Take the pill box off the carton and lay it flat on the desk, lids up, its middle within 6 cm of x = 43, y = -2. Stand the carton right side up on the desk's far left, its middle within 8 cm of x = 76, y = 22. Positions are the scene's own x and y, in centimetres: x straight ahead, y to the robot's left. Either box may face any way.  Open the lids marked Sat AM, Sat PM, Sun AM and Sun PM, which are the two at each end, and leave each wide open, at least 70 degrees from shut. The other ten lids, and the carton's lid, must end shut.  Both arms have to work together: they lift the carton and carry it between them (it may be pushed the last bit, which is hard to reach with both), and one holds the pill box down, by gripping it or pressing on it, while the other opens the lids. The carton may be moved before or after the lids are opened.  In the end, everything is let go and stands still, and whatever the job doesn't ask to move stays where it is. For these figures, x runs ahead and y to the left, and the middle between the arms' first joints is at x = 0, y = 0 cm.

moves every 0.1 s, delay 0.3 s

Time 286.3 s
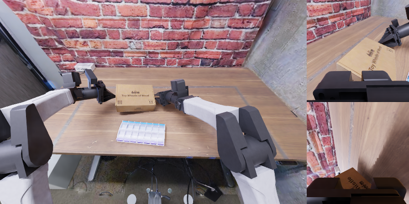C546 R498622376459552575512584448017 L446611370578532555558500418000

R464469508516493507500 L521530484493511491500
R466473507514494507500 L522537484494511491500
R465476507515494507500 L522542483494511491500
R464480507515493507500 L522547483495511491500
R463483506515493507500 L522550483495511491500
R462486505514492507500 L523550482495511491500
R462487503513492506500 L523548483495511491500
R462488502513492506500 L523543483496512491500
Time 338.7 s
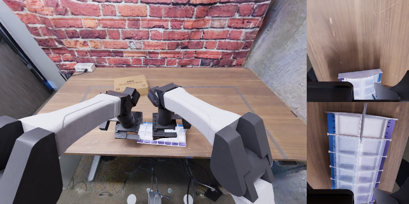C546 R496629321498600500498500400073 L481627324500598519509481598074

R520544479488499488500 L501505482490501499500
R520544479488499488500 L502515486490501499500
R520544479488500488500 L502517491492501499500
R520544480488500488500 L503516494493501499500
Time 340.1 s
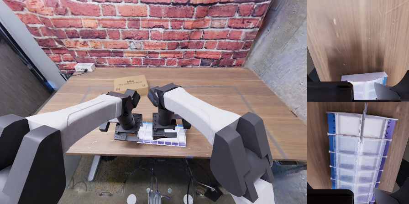C546 R496629321498600500498500400073 L481630323499599515509485598074

R520544479488499488500 L506461530519500496500
R520544479488499488500 L505463529519499496500
R520544479488499488500 L505466531519499497500
R520544479488500488500 L505467533519499497500
R520544479488500488500 L505472530510499498500
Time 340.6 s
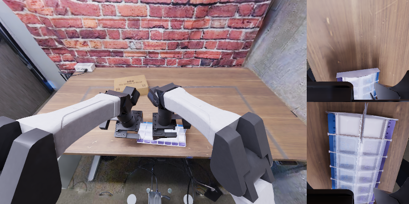C546 R496629321498600500498500400073 L482626325501598521509479597074

R520544479488499488500 L505476527502500498500
R520544479488499488500 L505481525494500499500
R520544479488499488500 L501495510484500500500
R521544479488499488500 L496511487473501502500
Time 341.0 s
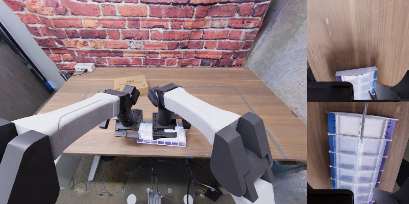C546 R496629321498600500498500400073 L483623329501597524509476597074

R521544479487499488500 L494517478469501503500
R520544479487499488500 L493510478476501501500
R520543478487499488500 L493505477482500500500
R520543478487499488500 L493501478486500499500
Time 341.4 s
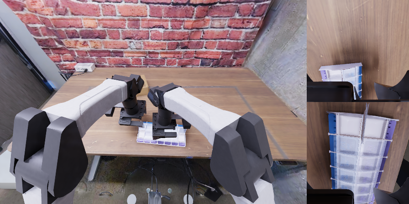C546 R496629322498600500498500400073 L485624336498599512510488599074

R520544478487499488500 L495500484489500498500
R520544478487499488500 L497502490491500497500
R520544478487499488500 L498500492492500497500
R520544478487499488500 L498500493494500497500
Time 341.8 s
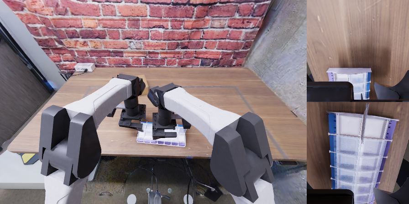C546 R496629322498600500498500400073 L484627332496600500510501600074

R520543478488499488500 L498500494495501497500
R520543478487499488500 L498499494496501497500
R520544478487499488500 L498499494496501497500
R521544479487499488500 L498499494496501497500
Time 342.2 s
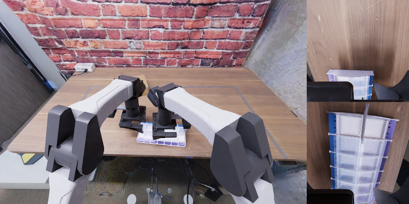C546 R496629322498600500498500400073 L484629331495600497509504600074

R520544478487499488500 L498499493495501497500
R520544478487499488500 L498499493495501497500
R520544478487499488500 L498499494496500497500
R520544478487499488500 L499498495497500498500
R520544478487499488500 L500498497
R520543478487499488500 L501498498
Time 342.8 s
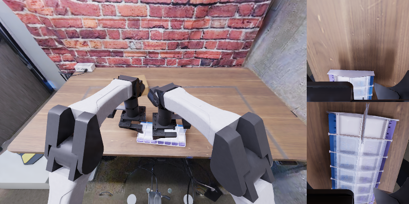C546 R496629322498600500498500400073 L483630330497600494509506599074

R520544478487499488500
R520544478487499488500
R520543478487499488500 L500499502
R520543478487499488500 L500499502
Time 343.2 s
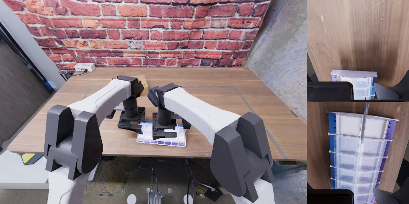C546 R496629322498600500498500400073 L483629329498600492510508599074

R520543478487499488500 L500499502
R520543478487499488500 L500499502
R520543478487499488500 L500499502
R520544478487499488500 L500499502
R520543478487499488500 L500499502
R520544478487499488500 L500499502
R520544478487499488500 L500499502
R520544478487499488500 L500499502
R520544478487499488500
R520544478487499488500
R520543478487499488500
R520544478487499488500
R520544478488499488500 L500504501
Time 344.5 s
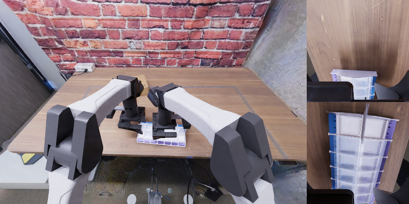C546 R496629322498600500498500400073 L483629329498600492510508599074

R520544478488499488500 L500508502
R520544478489499488500 L500511501499500501500
R521543479489499488500 L499514500
R520542480489499488500 L499516500497500501500
R521543480489500488500 L499517500497500501500
R521544479488500487500 L499518499497500501500
R521544479488500487500 L499521498497500502500
R521543479488499487500 L498521497496500502500
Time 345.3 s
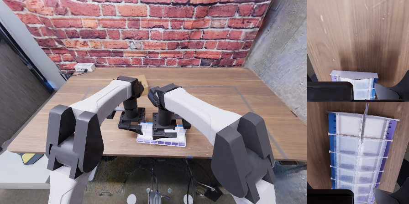C546 R496629322498600501498501400073 L483630329498600491510509599074

R521543479488500487500 L497521496496500502500
R522543479488500487500 L497518489493500502500
R522544479488500487500 L496515482490500503500
R521543479488500487500 L495511478489500503500
R521544479488500487500 L495507477489500502500
R521543479488500487500 L495503477489500502500
R522543479488500487500 L495499476490500502500
R521543479488500487500 L495496477490500502500
R521544479488500487500 L495492477491500502500
R521543479488500487500 L495489477492500501500
R522543479488500487500 L496486479493500501500
R522543479488500487500 L496482479494500501500
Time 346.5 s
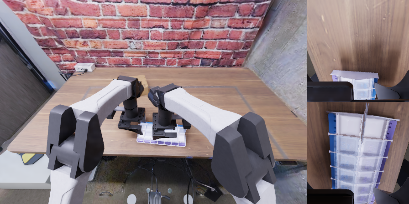C546 R496629322498600501498501400073 L483630328498599490510510599074

R521543479488500487500 L496478479495500501500
R521544479488500487500 L496475479496500500500
R521543479488499487500 L496471479496500500500
R522543479488500487500 L496469479497500500500
R522543479488500487500 L496470479
R522544479488500487500 L497477490501500500500
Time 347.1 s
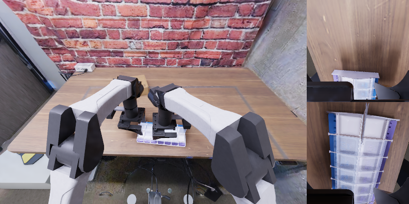C546 R496629322498600501498501400073 L483628328498600491510509599074

R521543479488499487500 L498483501505500500500
R521544479488499487500 L500494511508500500500
R521543479488500487500 L501503521510500501500
R522543479488500487500 L501511517507500501500
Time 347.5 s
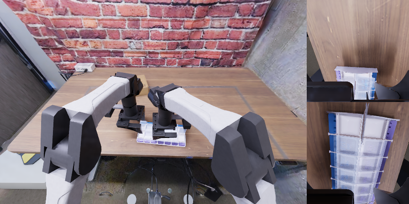C546 R496629322498600501498501400073 L483625328499600492510508599074

R522543479488500487500 L499520511503500502500
R522543479488500487500 L498522504499500502500
R521544479488500487500 L497523498496500503500
R521544479488500487500 L497518495496500503500
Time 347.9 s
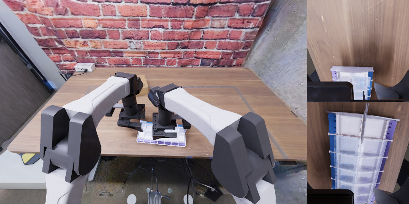C546 R496629322498600501498501400073 L484626331500600497510503599074

R521543479488500487500 L497511493496500502500
R522543479488500487500 L496504489495500502500
R522543479488500487500 L496500485494500502500
R521544479488500487500 L496494482494500502500
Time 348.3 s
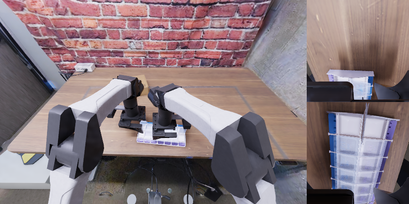C546 R496629322498600501498501400073 L484630331499600494510506599074

R521543479488499487500 L495489479493500501500
R521543479488500487500 L495484477493500501500
R522544479488500487500 L495480476493500501500
R522543479488500487500 L496477475494500500500
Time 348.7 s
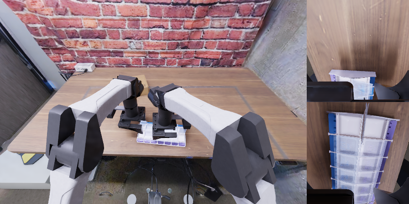C546 R496629322498600501498501400073 L483629328498599490510510599074

R521543479488500487500 L496474470493500500500
R521543479488499487500 L495473466492500500500
R521543479488500487500 L495477464491500499500
R522543479488500487500 L496483466491500500500
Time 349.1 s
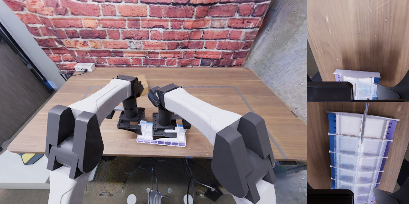C546 R496629322498600501498501400073 L483628327498599489510511599074

R522543479488500487500 L497487472492500499500
R521543479488500487500 L499488480496500499500
R521543479488499487500 L500487485
R521543479488500487500 L500487487
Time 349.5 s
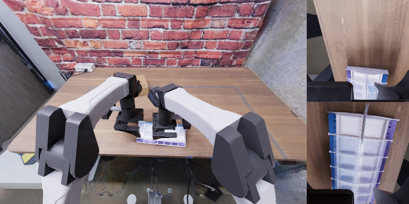C546 R496629322498600501498501400073 L481624321497598483509517598074

R522543479488500487500 L501486490
R522543479488500487500 L501485497504501498500
R521543479488500487500 L502484502507501498500
R521543479488499487500 L503484508510502498500
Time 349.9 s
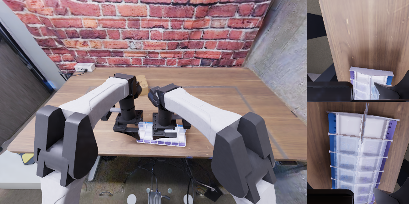C546 R496629322498600501498501400073 L481624319497598482509519598074

R521543479488500487500 L503488509509501498500
R522543479488500487500 L502492510509502499500
R522543479488500487500 L502495512509502499500
R521543479488500487500 L502494514510502499500
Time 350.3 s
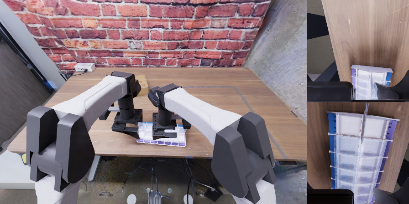C546 R496629322498600501498501400073 L481621319498599485510515598074

R521543479488499487500 L502493515512502499500
R521543479488500487500 L502491515512502500500
R522543479488500487500 L501491514511502500500
R522543479488500487500 L501492512510502500500
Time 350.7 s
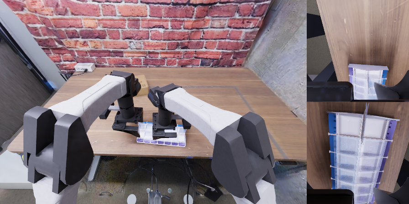C546 R496629322498600501498501400073 L482621322499600490510510599074

R522543479488500487500 L500494510508502501500
R521543479488500487500 L500495507507502501500
R521543479488500487500 L499495506506502501500
R521543479488500487500 L499495506506501501500
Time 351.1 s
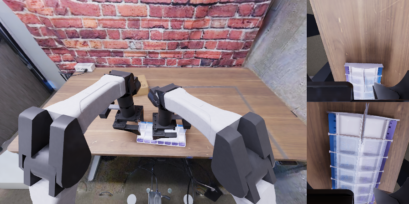C546 R496629322498600501498501400073 L482620323500600494511506599074

R521543479488500487500 L499494505505501501500
R521543479488500487500 L499495505505501501500
R522543479488500487500 L499497504503501501500
R522543479488500487500 L499499502
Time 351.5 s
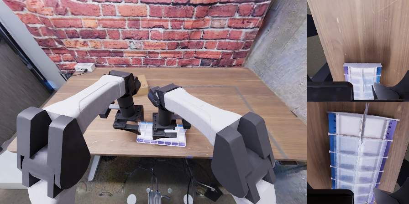C546 R496629322498600501498501400073 L482619324500600497512503599074

R522544479488500487500
R521543479488499487500
R521543479488499487500
R513533486491500491500 L501495501502500500500
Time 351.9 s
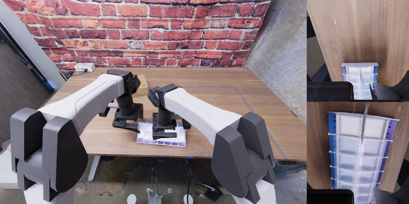C546 R496629322498600501498501400073 L482618325499600499512501599074

R506522494493500494500 L502489502504500500500
R504519496494500495500 L502488503504500500500
R503504497496500497500 L502483503506499500500
R502490497498500499500 L502482503507499500500
R503489497 L502485503506499499500
R502477496 L502486501506499499500
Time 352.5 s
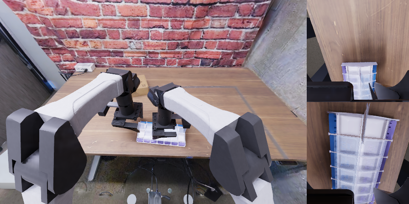C546 R496629322498600500498500400073 L481616326499600502512498599074

R502465496 L501488499506499500500
R502461496 L497489496507499500500
R504463493 L495487495508499500500
R506465490500500497500 L492486494509500499500
